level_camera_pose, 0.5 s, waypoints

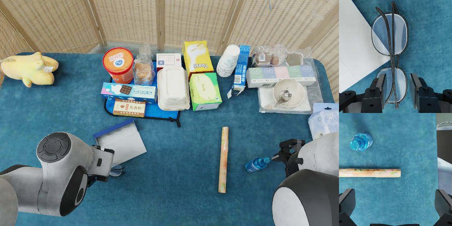R 264 537 50, -3 100 -4, -14 -4 -99, 85. L -234 794 106, 0 100 0, -15 0 -99, 26. Camera 840, 2 93 37, 100 -2 0
R566634262497600496486496401085 L441699277500600500485500401026

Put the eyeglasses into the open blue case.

L442702278500600499486499401026
